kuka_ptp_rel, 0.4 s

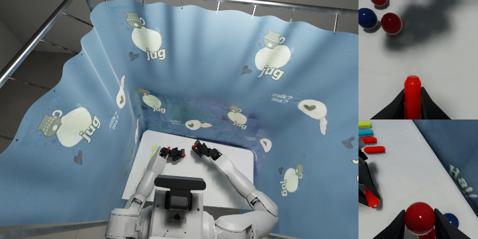R joints -17 -49 46 103 -32 -28 19, 536 -97 103, 42 66 -62, 85 -53 2, 33. L joints 1 10 -19 -94 -31 16 67, 483 -11 27, 15 -72 -67, -99 -14 -7, 17. Camera 53 12 1400, 49 2 -87, 9 -100 2

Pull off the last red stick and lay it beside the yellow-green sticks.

R: PTP_REL {A1 9.12, A2 2.20, A3 -6.53, A4 2.49, A5 -5.31, A6 -1.79, A7 -17.63}
R: GRIP(26.9)
L: PTP_REL {A1 -3.95, A2 0.47, A3 2.96, A4 -7.59, A5 -0.40, A6 6.12, A7 -1.21}
L: GRIP(3.2)
